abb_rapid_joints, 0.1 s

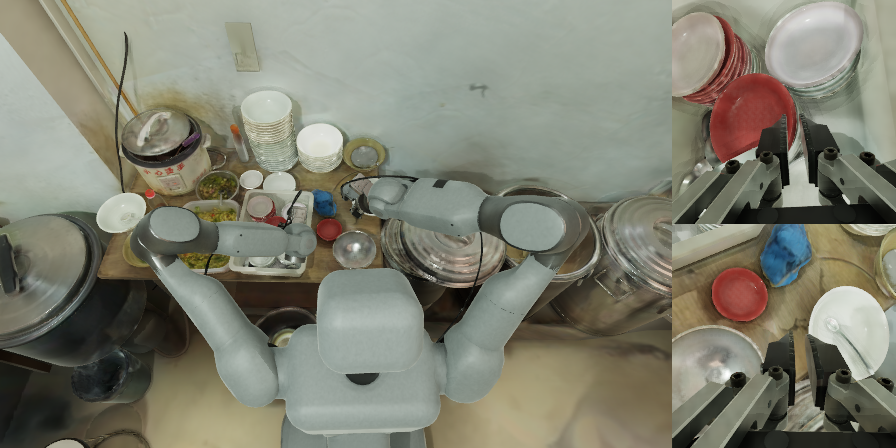R joints 89 72 -113 111 131 -30 9, 516 -23 222, 50 18 -85, 74 -60 32, 12. L joints -64 -57 112 -120 -145 2 -59, 525 207 87, 58 22 -78, -4 -95 -30, 9. Camera -144 43 1189, 52 0 -85, -3 -100 -1
T_ROB_R: MoveAbsJ [88.7,71.6,-113.3,111.4,130.9,-30.4,8.6], vmax, fine, tool0;
T_ROB_R: g_MoveTo 12.2;
T_ROB_L: MoveAbsJ [-63.9,-56.7,111.7,-119.6,-144.5,1.8,-59.1], vmax, fine, tool0;
T_ROB_L: g_MoveTo 9.0;

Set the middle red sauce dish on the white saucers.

T_ROB_R: g_MoveTo 11.3;
T_ROB_L: MoveAbsJ [-62.5,-56.6,111.7,-118.6,-143.5,1.7,-58.9], vmax, fine, tool0;
T_ROB_L: g_MoveTo 7.9;
